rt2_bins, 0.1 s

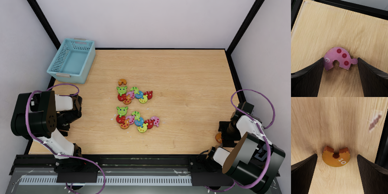R 126 -394 18, -3 -25 -97, -99 11 0, 75. L 165 454 19, -23 83 -51, 96 26 0, 62. Camera -119 -3 849, 50 0 -86, 0 -100 0

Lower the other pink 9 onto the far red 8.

0 128 128 128 128 128 128 41 130 128 138 129 122 128 116
